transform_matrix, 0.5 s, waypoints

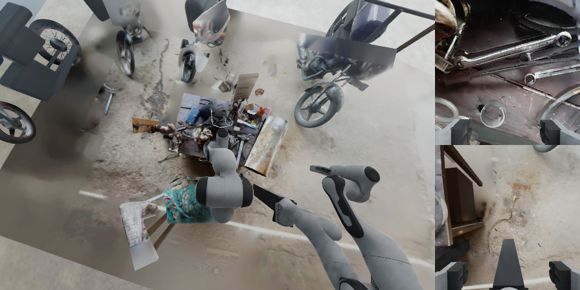R 326 -303 303, -2 0 -100, 0 -100 0, 78. L 344 385 106, -11 -4 -99, 45 -89 -2, 63. Camera 165 371 1144, 16 5 -99, 29 -96 0
right matrix: 1.000 0.000 -0.017 0.326 0.000 -1.000 0.003 -0.303 -0.017 -0.003 -1.000 0.303; gripper: 0.078
left matrix: 0.886 0.448 -0.115 0.344 0.447 -0.894 -0.040 0.385 -0.120 -0.016 -0.993 0.106; gripper: 0.063

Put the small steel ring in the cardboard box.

left matrix: 0.891 0.435 -0.129 0.305 0.435 -0.900 -0.031 0.393 -0.129 -0.029 -0.991 0.076; gripper: 0.065
